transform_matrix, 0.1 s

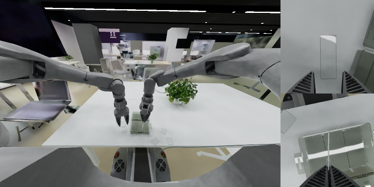R 210 -25 84, -2 7 -100, 25 97 6, 1. L 184 141 76, 2 -1 -100, 31 -95 1, 50. Base. Camera -240 24 601, 87 -2 -50, -2 -100 2
right matrix: -0.968 0.251 -0.023 0.210 0.249 0.966 0.073 -0.025 0.041 0.065 -0.997 0.084; gripper: 0.001
left matrix: 0.951 0.309 0.022 0.184 0.309 -0.951 -0.006 0.141 0.019 0.013 -1.000 0.076; gripper: 0.050
base: 0.000 0.000 0.000

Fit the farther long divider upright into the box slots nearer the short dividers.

right matrix: -0.959 0.281 -0.044 0.206 0.277 0.958 0.076 -0.028 0.063 0.061 -0.996 0.081; gripper: 0.000
left matrix: 0.951 0.308 0.022 0.184 0.309 -0.951 -0.007 0.141 0.019 0.013 -1.000 0.077; gripper: 0.051
